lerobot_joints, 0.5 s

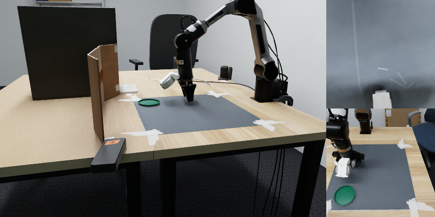R joints -4 110 -70 -2 62 4, 321 -30 26, -15 1 -99, -8 -100 1, 66. Camera 622 932 300, -19 -93 -31, -98 20 0
{"j1.pos": -4.3, "j2.pos": 109.7, "j3.pos": -69.8, "j4.pos": -1.5, "j5.pos": 61.6, "j6.pos": 4.3, "grip.pos": 66}

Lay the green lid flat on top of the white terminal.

{"j1.pos": -3.7, "j2.pos": 111.7, "j3.pos": -83.3, "j4.pos": -1.6, "j5.pos": 62.2, "j6.pos": 4.4, "grip.pos": 100}
